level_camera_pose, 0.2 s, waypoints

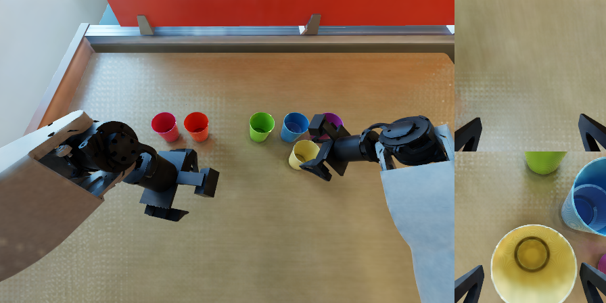R 224 462 192, -41 87 27, 53 0 85, 89. L -89 400 80, 33 94 -8, -20 -1 -98, 89. Base. Camera 549, -1 92 39, 100 1 0
R556615298459587527553500585089 L478600270533594492480499402089 B500500500

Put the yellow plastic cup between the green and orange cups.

R555616298458587527553500585090 L478600270533594492480499402090
